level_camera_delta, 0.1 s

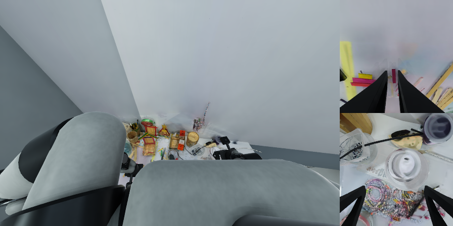R 336 644 239, -8 89 44, 98 0 18, 89. L -222 759 152, 0 100 -5, -100 0 -2, 15. Base. Camera 789, 0 72 69, 100 0 0

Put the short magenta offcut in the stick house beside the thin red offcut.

R500500500 L499500504502499500501 B500500500
